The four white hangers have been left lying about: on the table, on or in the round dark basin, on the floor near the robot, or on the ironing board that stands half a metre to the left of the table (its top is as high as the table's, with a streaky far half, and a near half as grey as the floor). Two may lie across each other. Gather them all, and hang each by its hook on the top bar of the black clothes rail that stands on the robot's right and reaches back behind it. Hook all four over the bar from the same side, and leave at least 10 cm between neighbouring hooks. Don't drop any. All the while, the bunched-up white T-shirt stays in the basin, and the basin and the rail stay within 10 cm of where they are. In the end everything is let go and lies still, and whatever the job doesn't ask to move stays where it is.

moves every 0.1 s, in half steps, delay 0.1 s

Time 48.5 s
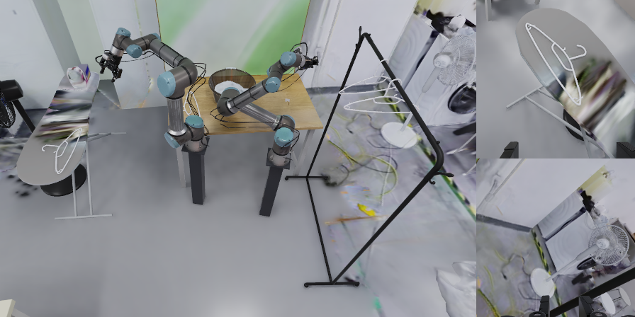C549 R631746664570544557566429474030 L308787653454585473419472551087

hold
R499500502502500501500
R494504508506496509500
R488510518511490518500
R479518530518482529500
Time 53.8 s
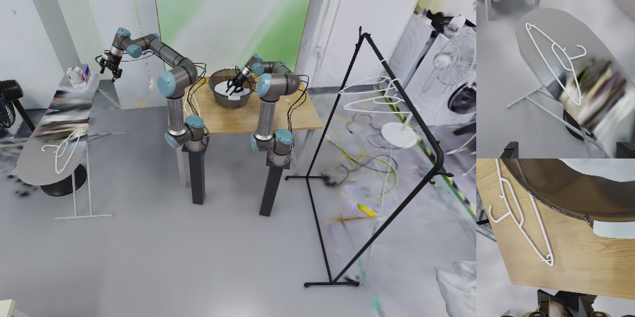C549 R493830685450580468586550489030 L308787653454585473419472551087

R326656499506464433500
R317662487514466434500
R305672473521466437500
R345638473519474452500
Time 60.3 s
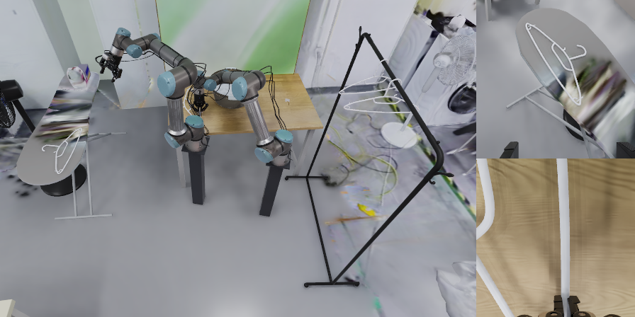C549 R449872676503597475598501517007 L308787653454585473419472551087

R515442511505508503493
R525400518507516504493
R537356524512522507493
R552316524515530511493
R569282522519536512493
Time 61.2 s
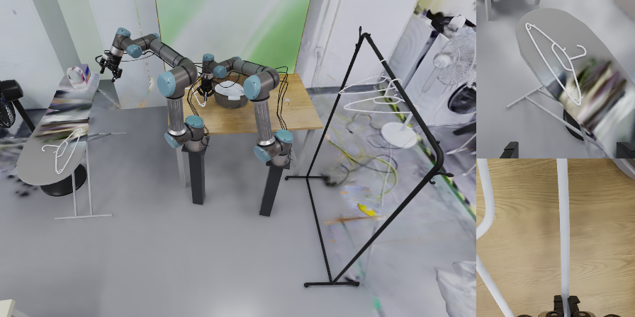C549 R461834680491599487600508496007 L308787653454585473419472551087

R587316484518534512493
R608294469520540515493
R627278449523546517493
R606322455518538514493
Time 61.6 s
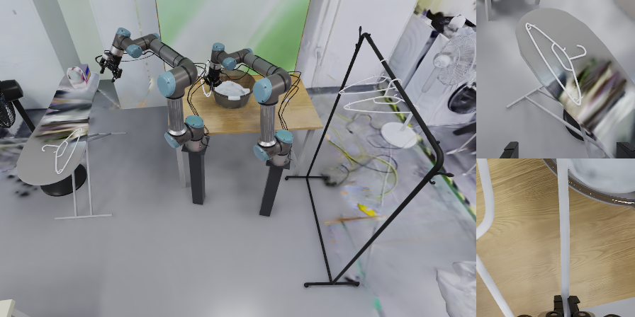C549 R472812678485599496597514483007 L308787653454585473419472551087

R625304433521544517493
R642298410524550521493
R617340423519540518493
R635332400522546521493
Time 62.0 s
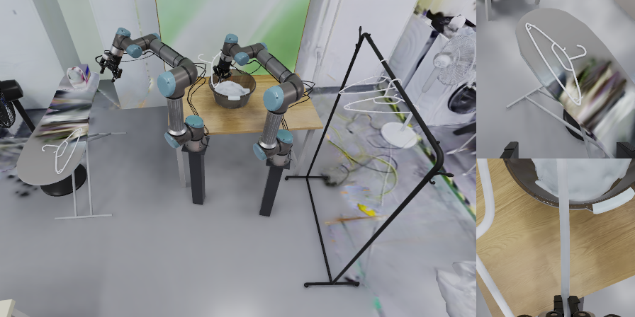C549 R486788671478597508592523467007 L308787653454585473419472551087

R647334378523550525493
R618370398519540520493
R631370374520546524493
R638380352523548525493
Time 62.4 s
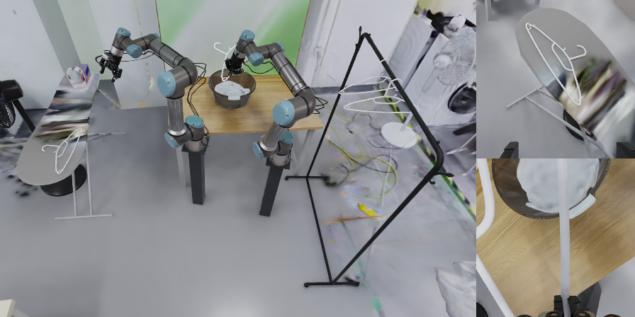C549 R504767657472593523580536452007 L308787653454585473419472551087

R648384326524554529493
R618414356520542524493
R618428346521544526493
R612444340521544526493
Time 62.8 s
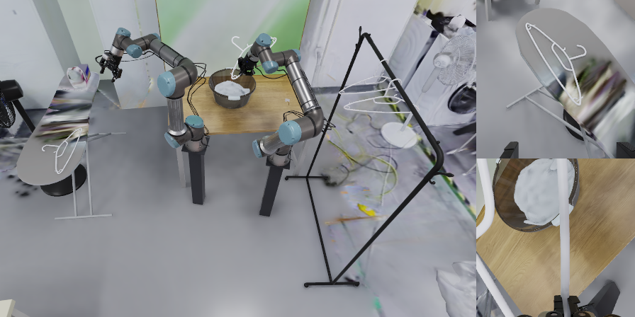C549 R518756641468588535566547442007 L308787653454585473419472551087

R613456327522546530493
R608470318524548531493
R599486322524546531493
R585500332522542530493
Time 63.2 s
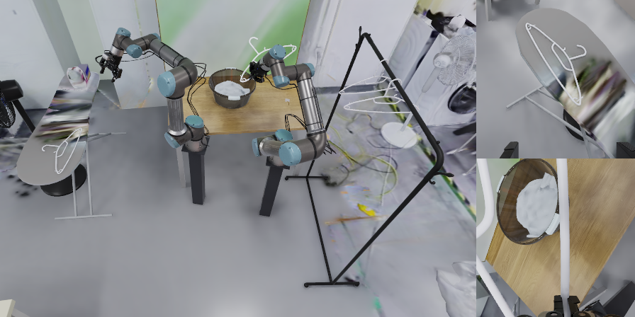C549 R532750621467581549549559436007 L308787653454585473419472551087

R571512348521538528493
R559518367519534524493
R548522389516528521493
R536522413513522517493
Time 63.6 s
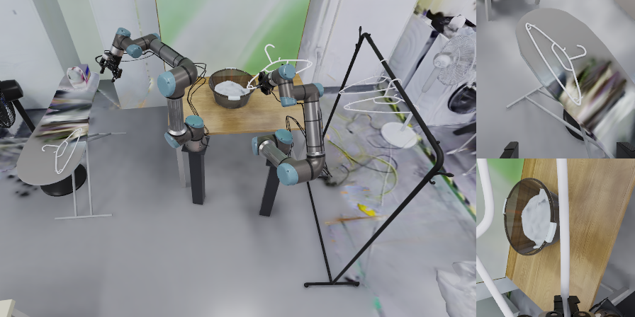C549 R541750603467572561531570435007 L308787653454585473419472551087

R525518436509516512493
R516512459506510509493
R510506475503506505493
R505502486
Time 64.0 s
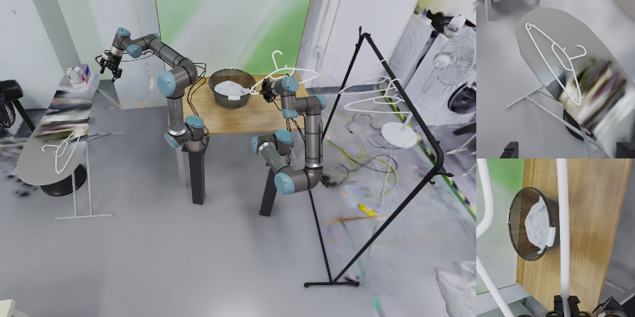C549 R544752594468567567522574436007 L308787653454585473419472551087

R502502493
R501500496
hold
hold
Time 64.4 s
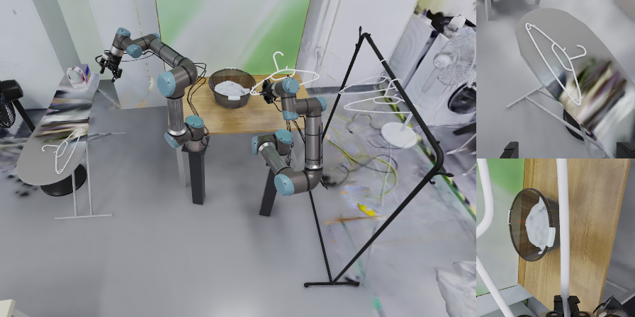C549 R544753593468567567520574436007 L308787653454585473419472551087

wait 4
R511490487504500499493
R540464455516502496493
R589428403530506495493
R654388341548510494493
R638402360542510495493
R697388316554514501493
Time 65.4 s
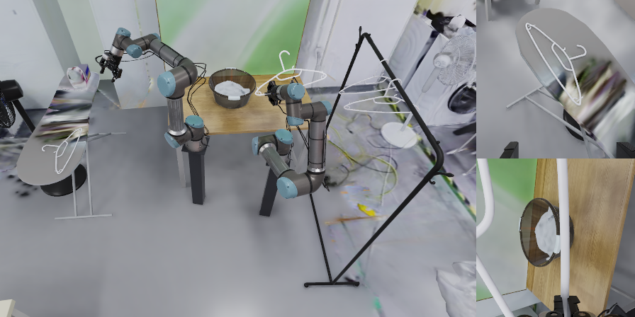C549 R553746584470560574521580444007 L308787653454585473419472551087

R658420357542512502493
R725414315553516507493
R680438357541512508493
R757438317553516513493
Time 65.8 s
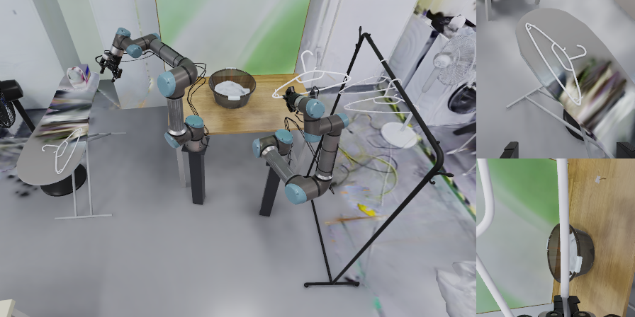C549 R577733561475542588517591462007 L308787653454585473419472551087

R704458360540512512493
R776470329549518521493
R717484371537514517493
R778502353543516524493
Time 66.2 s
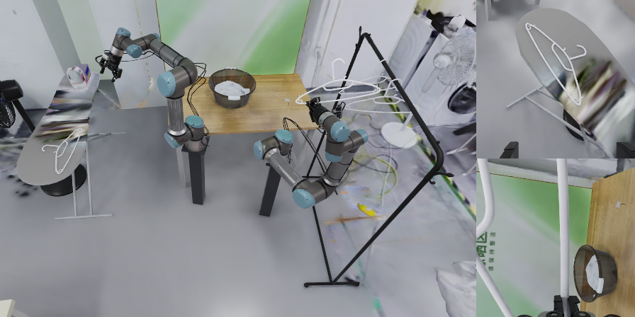C549 R605728542479523595510597479007 L308787653454585473419472551087

R716508392532512519493
R754526386533514525493
R692524418526510520493
R705534421524512523493
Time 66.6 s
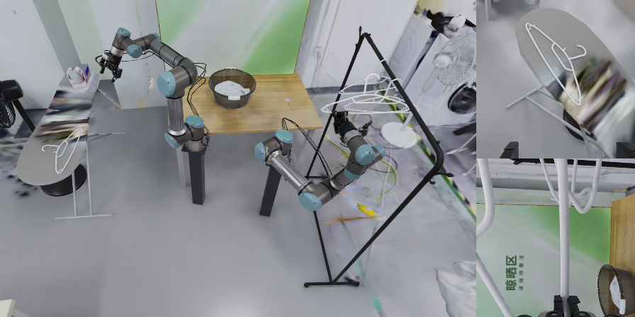C549 R630729530482509598501600491007 L308787653454585473419472551087

R672534438521510519493
R629528457514506515493
R586520472509504510493
R548512486505502505493
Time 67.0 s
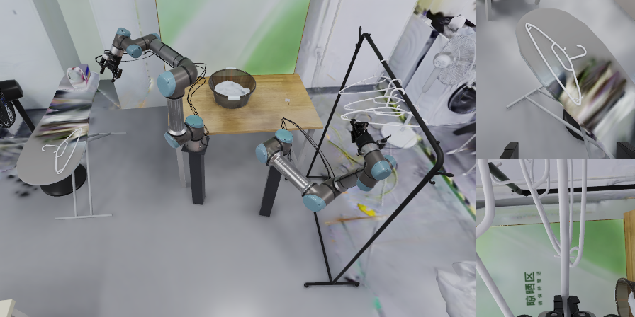C549 R652733522486499599493600500007 L308787653454585473419472551087

R525506494
R514502497
R508500498
R506498499
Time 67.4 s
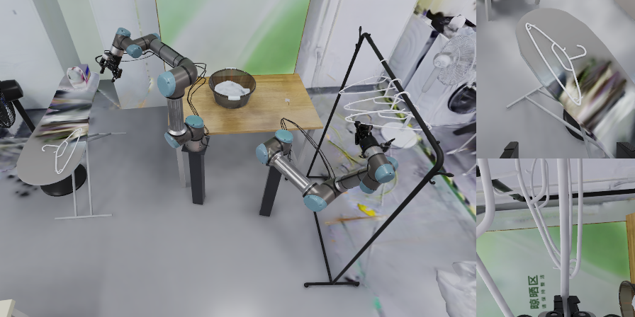C549 R654734521487498599492600501007 L308787653454585473419472551087

hold
hold
hold
hold
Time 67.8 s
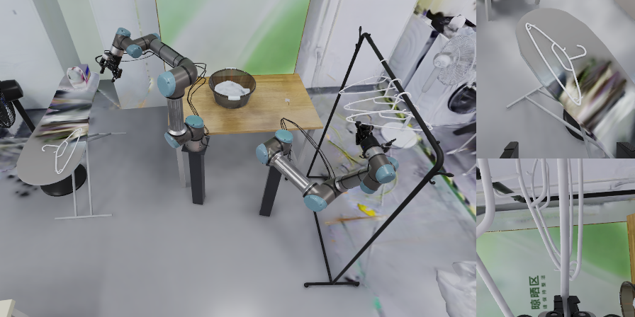C549 R655734521487497599492600502007 L308787653454585473419472551087

hold
R509500502
R521502503
R533502502
R540502504
R544502503
R538502503
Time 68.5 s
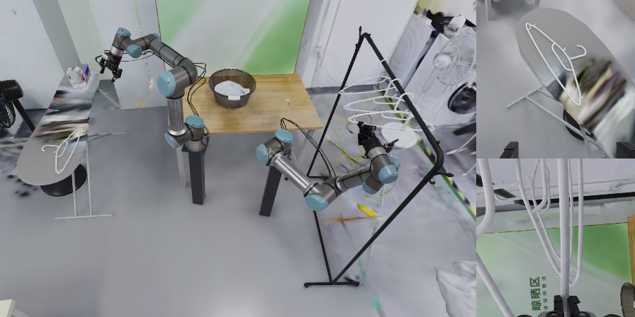C549 R659734521487497599492600502007 L308787653454585473419472551087

R534510504
R532518502
R526520504
R519530501
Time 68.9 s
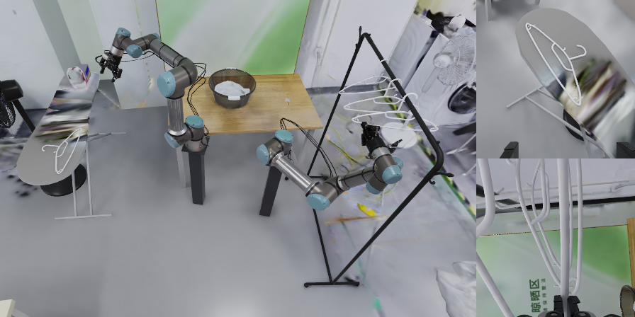C549 R663735521487497599492600502007 L308787653454585473419472551087

R513540501
R506544500
R500540502
R499534502
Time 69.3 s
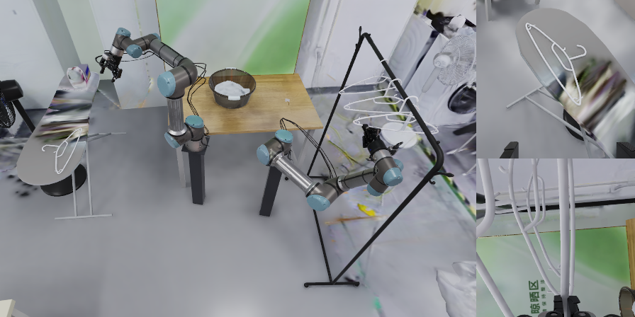C549 R665739521487497599491600502007 L308787653454585473419472551087

R499528502
R497520503500500498523
R497514503500500498523
R497510505500500498523
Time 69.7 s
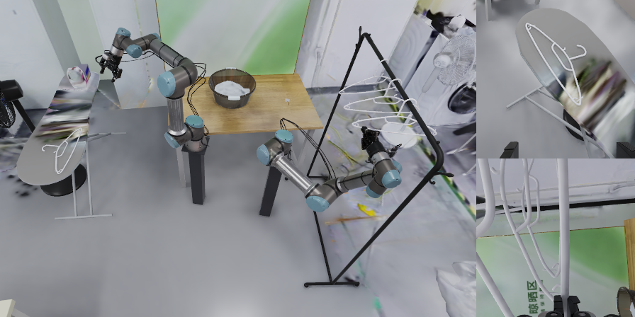C549 R665742521487497599491600502007 L308787653454585473419472551087

R497506503500500498523
R499504496500500498513
R499504490
R501496479
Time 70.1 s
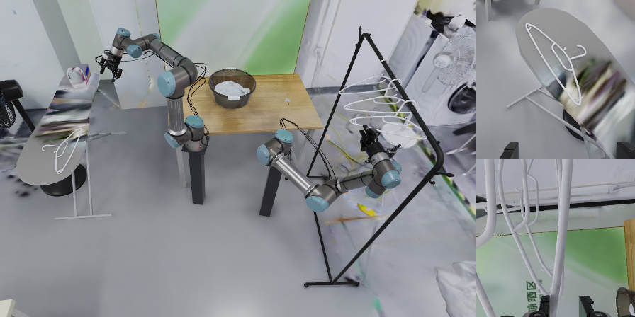C549 R665743521487497599492600502030 L308787653454585473419472551087

R503488470
R505480462
R504474460
R504472458
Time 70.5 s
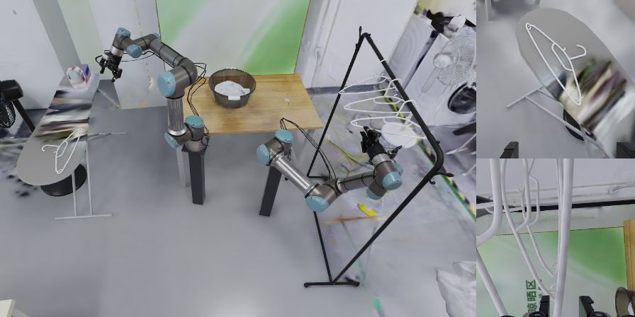C549 R666742517487497599493600502030 L308787653454585473419472551087

R504470458
R503472462
R501480473
R501486481
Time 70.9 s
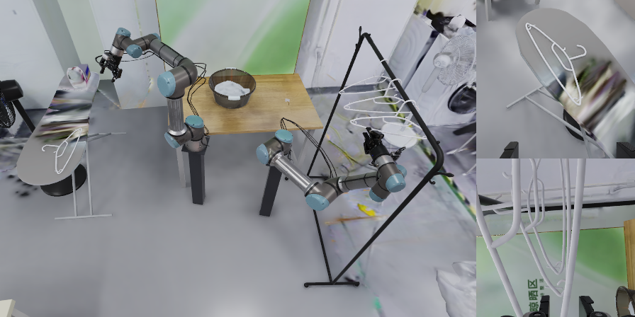C549 R666739513487497599493600502030 L308787653454585473419472551087

R499490490
R500494494
R499496496
R500496498
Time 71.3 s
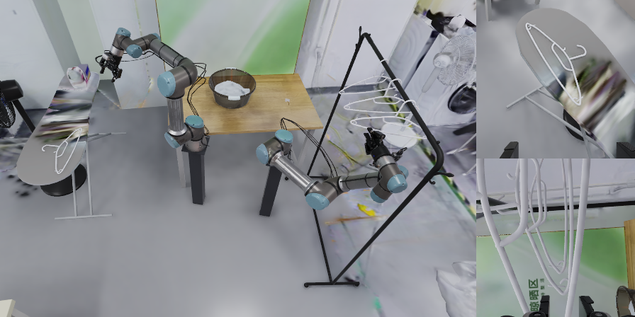C549 R666738512487497599493600502030 L308787653454585473419472551087

hold
hold
hold
hold
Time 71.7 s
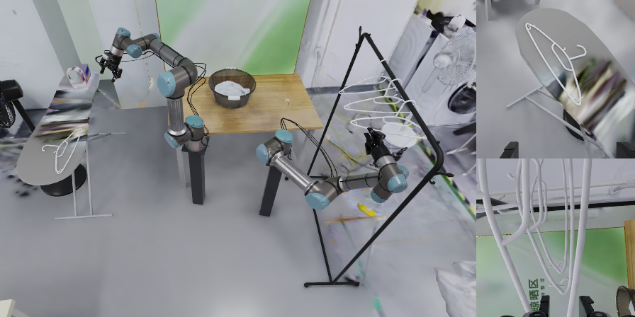C549 R666738511487497599493600502030 L308787653454585473419472551087

hold
L494504501
L474514504499494496500
L445532510499488494500
L408556513499478490500
L373586512498470486500
L340620505498462482500
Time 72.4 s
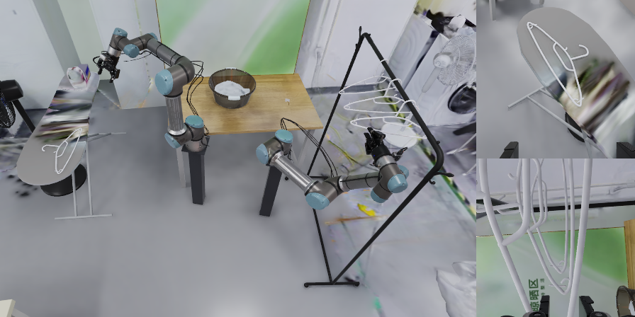C549 R666738511487497599493600502030 L300791654458586471415475547087

L315658493497454478500
L351634490498462482500
L341664474498460482500
L334694457498456482500
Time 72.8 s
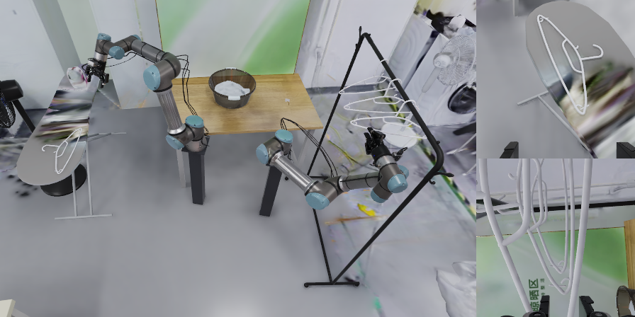C549 R666738511487497599493600502030 L283805654469588464408482534087

L368660461498464486500
L362692444498460484500
L364718427498458482500
L395678438498466484500
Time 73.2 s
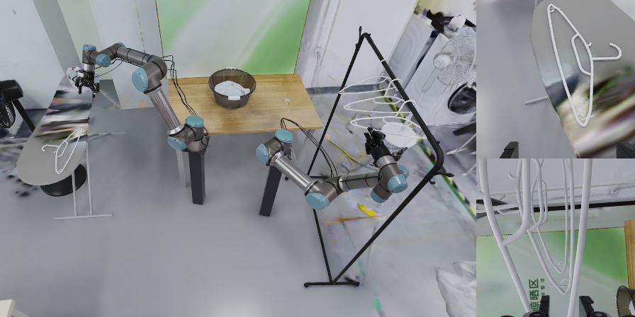C549 R666738511487497599493600502030 L265826650482589459402488518087

L398700423498464484500
L408708414498464484500
L417712408498464484500
L432698410498468486500
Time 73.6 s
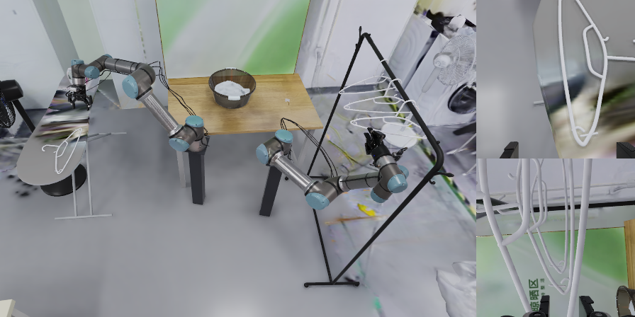C549 R666738511487497599493600502030 L251853640496590456400496501087

L451656428498474490500
L471606450498482492500
L484564469499490496500
L492534484
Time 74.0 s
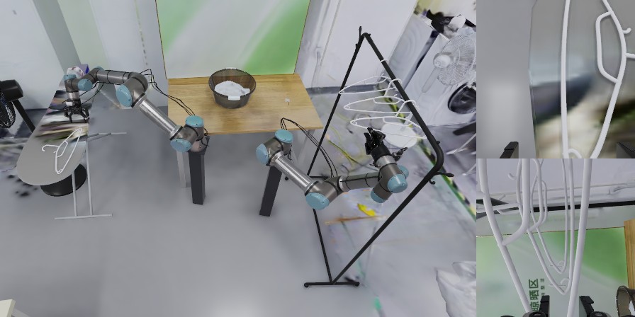C549 R666738511487497599493600502030 L245870632504590456400500491087

L496518491
L499508496
L500504498
hold
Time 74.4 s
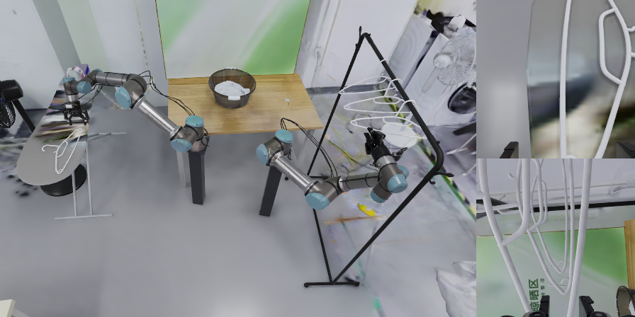C549 R666738511487497599493600502030 L245872631505590456400501490087

hold
hold
L500510494500500500460
L501522489500500500460
L504532484500500500460
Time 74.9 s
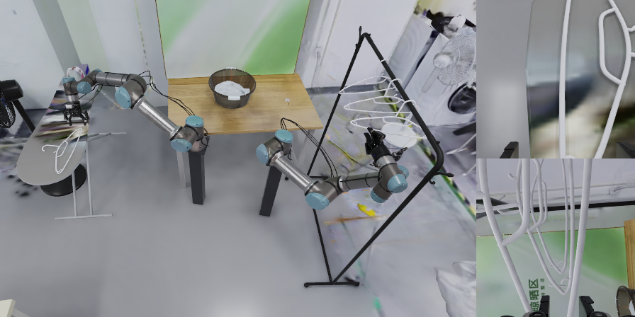C549 R666738511487497599493600502030 L244873630505590456400500490087

L505540480
L505542478500500500460
L505542478500500500469
L505542478500500500482
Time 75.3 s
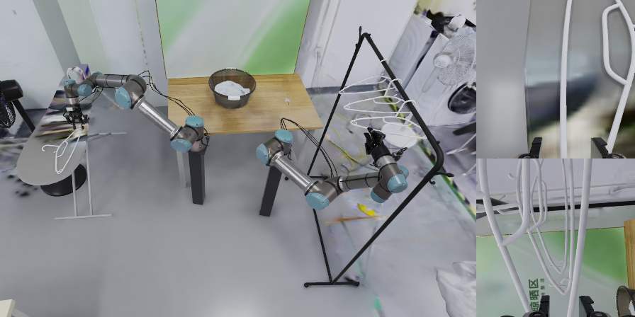C549 R666738511487497599493600502030 L245877628505590456400500490047

L506536482500502500482
L504530484500502500491
L503524487
L502518491500500500494
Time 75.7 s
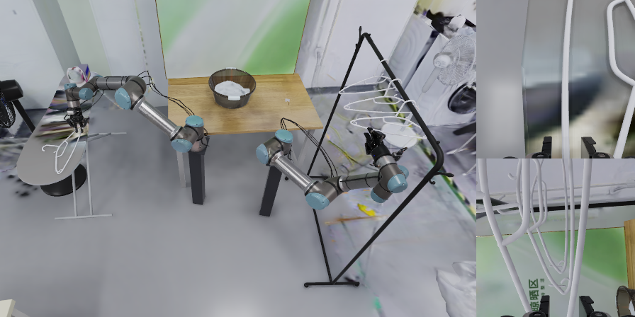C549 R666738511487497599493600502030 L245881626504590456400500490030

L502512493500500500494
L501508496500500500489
L501506498500500500489
L501504498500500500489
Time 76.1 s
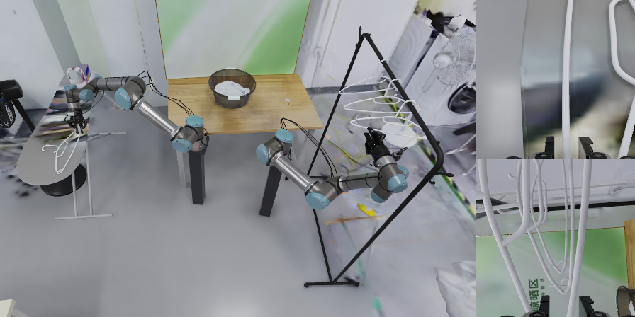C549 R666738511487497599493600502030 L245883625504590456400500490024

L501504498500500500490
L501502498500500500480
L502502500500500500481
L500500500500500500485
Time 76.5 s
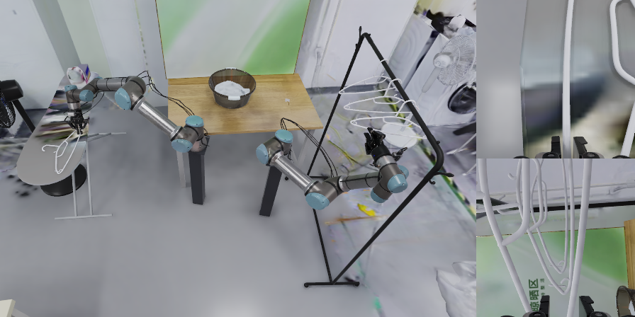C549 R666738511487497599493600502030 L246884625504590456400500490015

L500500500500500500486
L502482501500500500493
L502470501500500500493
L502458501500500500493
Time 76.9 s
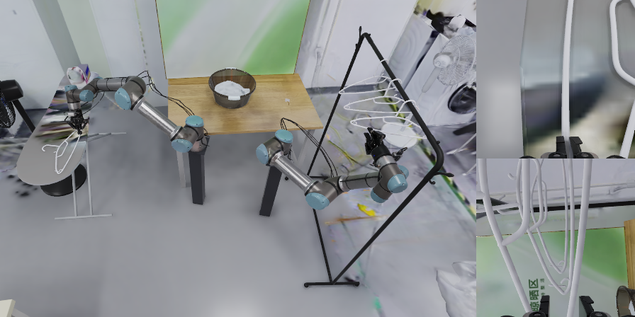C549 R666738511487497599493600502030 L246884625504590456400500490007

L500448502
L499444502
L499444502
L499454502
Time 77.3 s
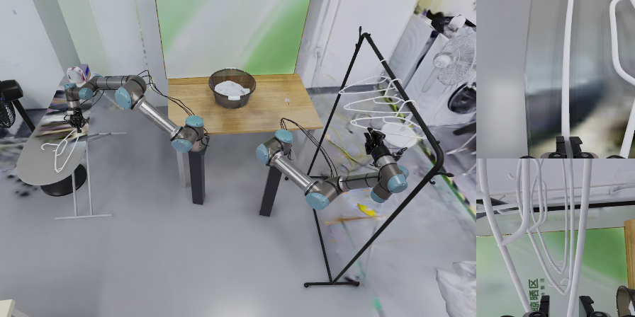C549 R666738511487497599493600502030 L246879625504590456400500490007

L499466502
L499476502
L499484502
L499488502
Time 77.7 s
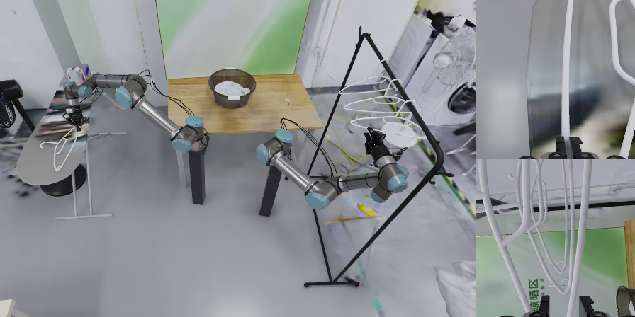C549 R666738511487497599493600502030 L246875625504590456400500490007

L499492502
L499494502
hold
hold
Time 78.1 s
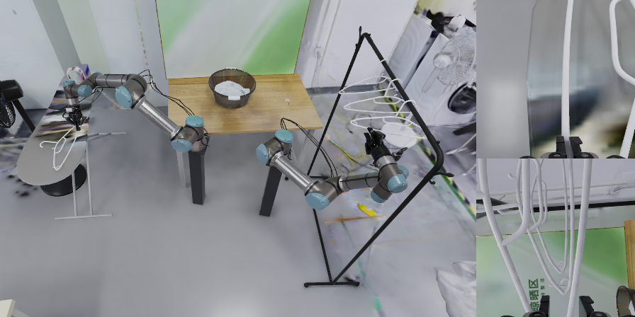C549 R666738511487497599493600502030 L246874625504590456400500490007

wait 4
L511496510500502498493
L539474542502508493493
L590442585504514484493
L653404632508522475493
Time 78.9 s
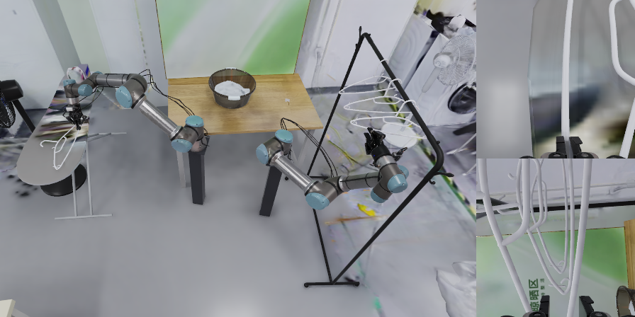C549 R666738511487497599493600502030 L247873627504590457400501491007

L725370670510530466493
L695390640509526471493
L752372647508530465493
L693406604506522474493
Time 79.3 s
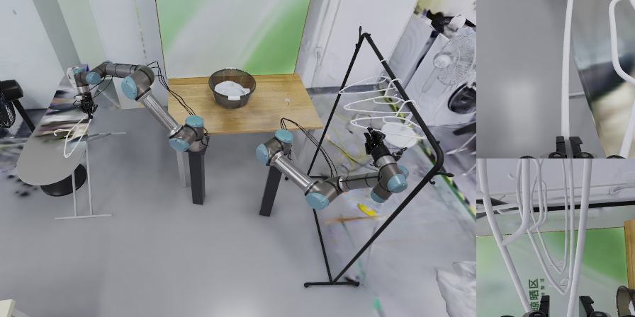C549 R666738511487497599493600502030 L271858647511591460401513503007

L758388608506528466493
L703416574504522474493
L775394575503528464493
L715420549503522472493
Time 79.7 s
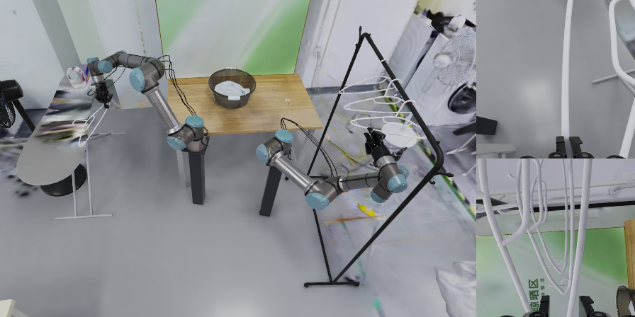C549 R666738511487497599493600502030 L298846659518590460404525514007

L782404540501528465493
L720428523501522473493
L780416505499526465493
L716438497499520473493
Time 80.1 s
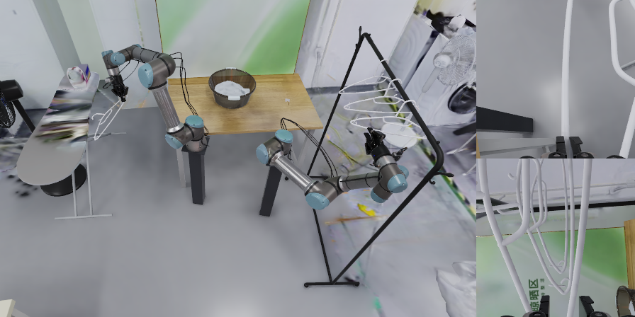C549 R666738511487497599493600502030 L325837664524588459409536523007

L766432474497524466493
L701452472497518474493
L737448450496522470493
L750452428494522467493
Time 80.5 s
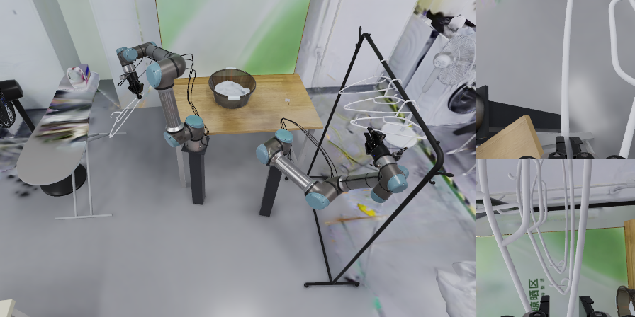C549 R666738511487497599493600502030 L354829662531584456417547530007

L701464437496518474493
L698470425493518473493
L669478426494516477493
L636484435495512481493
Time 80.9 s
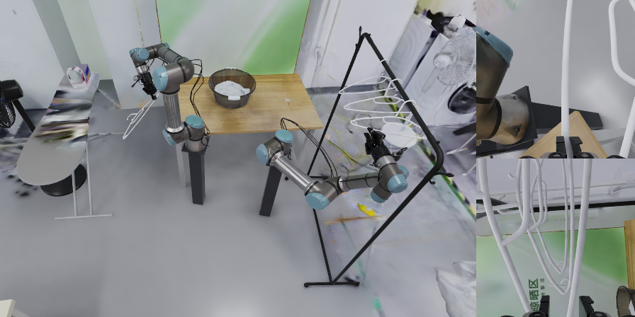C549 R666738511487497599493600502030 L380823655537579452426557536007

L593490452497508486493
L556494469498506492493
L529498482
L514500490
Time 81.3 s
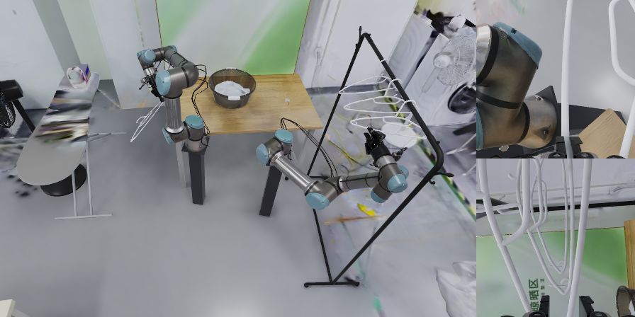C549 R666738511487497599493600502030 L393822648540576449431562538007

L507500494
L503500497
hold
hold
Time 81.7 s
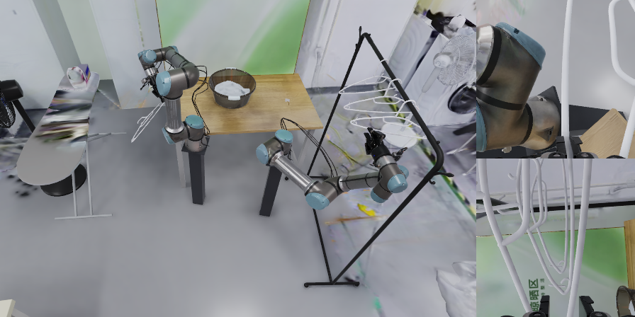C549 R666738511487497599493600502030 L394822648540576448432562538007

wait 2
L503500505
L517498518504504499493
L539494540510510498493
L566488564517516496493
L598482586525524494493
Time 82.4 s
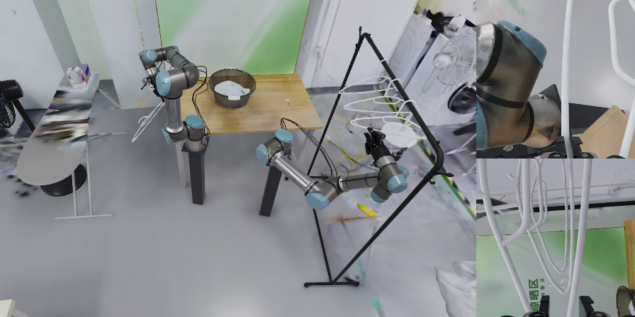C549 R666738511487497599493600502030 L396821650540576449433562540007

L634476604532532490493
L669468612540540486493
L704458611544546479493
L736446599547552474493
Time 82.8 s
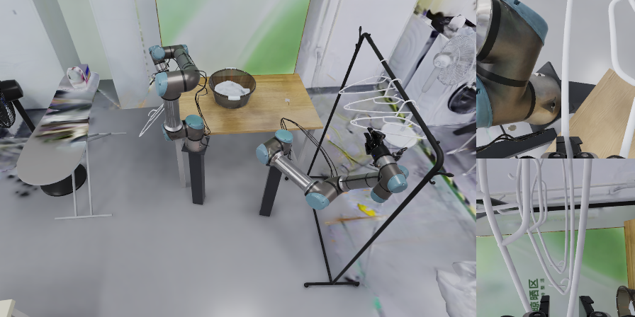C549 R666738511487497599493600502030 L413818663536582455443558558007

L689456570537542476493
L711446550536548472493
L729436524536552464493
L760420498538562455493
